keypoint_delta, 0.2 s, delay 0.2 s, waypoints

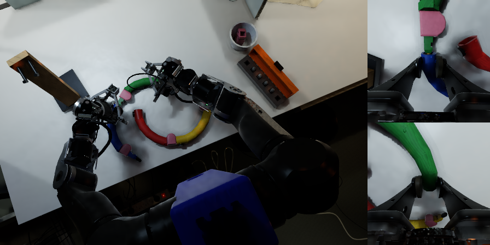R -65 898 284, -15 98 10, 51 -1 86, 30. L -246 895 190, 14 96 23, 86 0 -51, 30. Camera 919, 0 99 16, 100 0 0

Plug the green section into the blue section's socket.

R499500500516500524486501472 L514499524473501515525501485
